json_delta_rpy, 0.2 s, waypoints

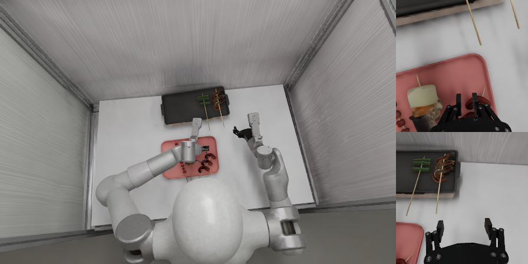R 452 -218 162, 77 13 -63, 16 -99 -1, 71. L 394 -16 69, 31 -28 -91, -17 -96 23, 19. Camera 48 27 1289, 33 -2 -94, -8 -100 -1

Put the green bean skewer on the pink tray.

{"left": {"position": {"x": 60.2, "y": -18.3, "z": 18.6}, "rotation": {"roll": -0.6, "pitch": -0.9, "yaw": 8.4}, "grip": 0.34}}
